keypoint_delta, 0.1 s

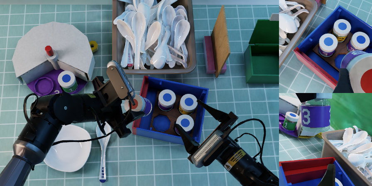R 118 840 237, -64 16 75, 64 -42 64, 70. L -14 812 258, 65 71 27, 45 -7 -89, 46. Camera 1034, 0 94 33, 100 0 0

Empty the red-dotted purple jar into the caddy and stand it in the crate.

R493505491490498486488491497 L544511516494492520541485441
